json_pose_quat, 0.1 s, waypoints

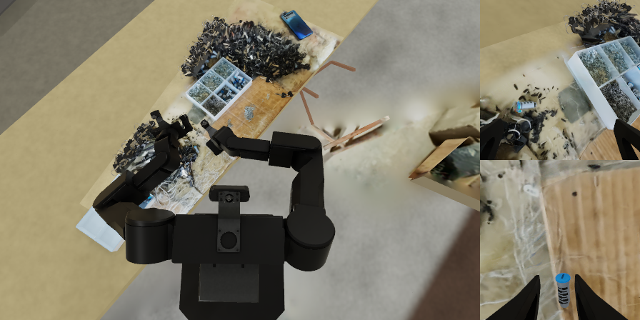R 394 66 13, 15 16 -98, 71 -70 -1, 31. L 449 232 120, 81 0 -59, 28 -88 39, 99. Camera -31 -21 1194, 29 0 -96, 2 -100 1
{"right": {"position": [0.394, 0.066, 0.013], "rotation": [0.046, -0.917, -0.383, -0.101], "gripper": 0.031}, "left": {"position": [0.449, 0.232, 0.120], "rotation": [0.113, 0.863, 0.221, 0.440], "gripper": 0.099}}

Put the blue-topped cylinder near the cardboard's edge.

{"right": {"position": [0.396, 0.056, 0.009], "rotation": [0.039, -0.921, -0.375, -0.101], "gripper": 0.032}}
